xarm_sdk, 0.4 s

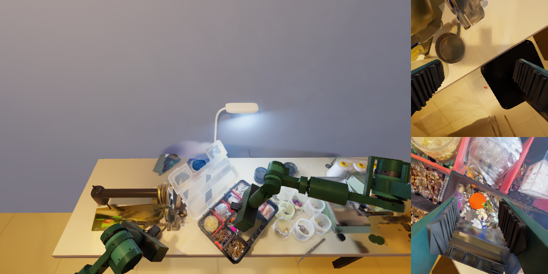R 399 -122 89, 10 24 -97, 93 -37 0, 42. L 287 189 117, 22 -13 -97, -50 -86 0, 80. Base. Camera 58 -1 899, 71 1 -71, 1 -100 -1
right.set_servo_cartesian([399.1, -122.0, 88.7, 179.9, -14.9, 68.1])
right.set_gripper_position(450)
left.set_servo_cartesian([286.9, 188.7, 116.9, 179.9, -14.6, -30.3])
left.set_gripper_position(850)
base.move(0.0, 0.0, 0.0)

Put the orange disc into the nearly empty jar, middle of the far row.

right.set_servo_cartesian([397.8, -122.0, 83.2, 179.7, -14.9, 75.7])
right.set_gripper_position(357)
left.set_servo_cartesian([287.0, 188.8, 117.0, 179.9, -14.6, -30.2])
base.move(-0.1, -0.1, 0.0)
